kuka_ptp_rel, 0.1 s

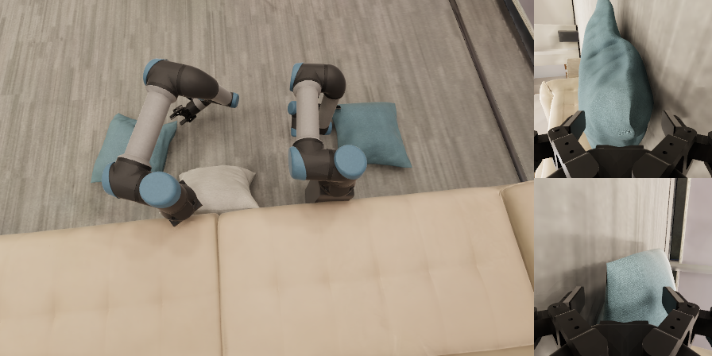R joints -272 10 84 -210 -153 -29, 504 -516 75, 1 -91 -41, 0 -41 91, 85. L joints -145 -5 69 -93 -47 -67, 568 402 106, -31 88 -36, 9 -35 -93, 85. Camera -294 10 1534, 30 -5 -95, -15 -99 0

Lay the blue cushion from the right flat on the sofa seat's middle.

R: PTP_REL {A1 0.60, A2 -0.53, A3 0.69, A4 0.97, A5 -0.26, A6 1.24}
R: GRIP(85.0)
L: PTP_REL {A1 -0.27, A2 -0.26, A3 -0.25, A4 0.63, A5 -0.24, A6 -0.17}
L: GRIP(84.9)
